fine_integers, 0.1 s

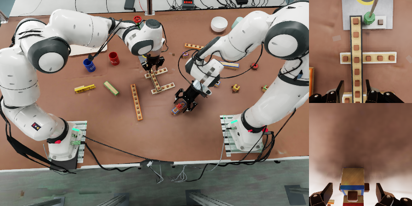R 132 -156 19, -43 56 -71, -80 -60 1, 80. L 358 -5 111, -1 1 -100, 31 -95 -1, 43. Camera -257 11 1030, 39 -1 -92, -5 -100 -1
13174,-15602,1859,-23493,11818,9796,8034,35810,-542,11115,-30950,-4845,137,4250

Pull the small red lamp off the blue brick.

13195,-15710,2146,-23481,11803,9758,7575,35800,-546,11124,-30946,-4870,136,4274
